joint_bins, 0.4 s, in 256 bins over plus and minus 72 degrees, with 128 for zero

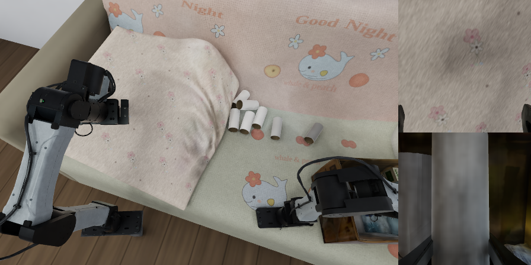R joints -93 82 53 -65 -17 -90, 38 -526 76, 29 4 -96, -5 -100 -6, 40. L joints -17 76 100 -85 -9 -14, 268 259 315, 49 1 -87, 0 -100 -1, 98. Camera -102 14 892, 46 -3 -89, -4 -100 1

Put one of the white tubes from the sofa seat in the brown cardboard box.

128 127 128 128 128 128 139 128 128 128 128 128 128 255
